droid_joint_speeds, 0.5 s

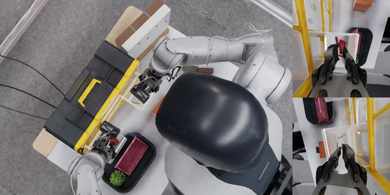R joints -78 -52 62 -115 -48 -43 66, 306 -86 185, 8 58 -81, 99 -15 -1, 4. L joints 56 -33 -35 -112 47 -41 -46, 304 150 185, 2 -48 -88, -100 -4 -1, 9. Camera 163 116 1601, 8 -13 -99, -85 -53 0

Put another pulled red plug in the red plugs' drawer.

[0.08, 0.03, -0.12, 0.04, -0.05, 0.03, -0.04, 0.84, -0.02, -0.06, 0.05, 0.04, 0.04, 0.00, -0.06, 0.80]
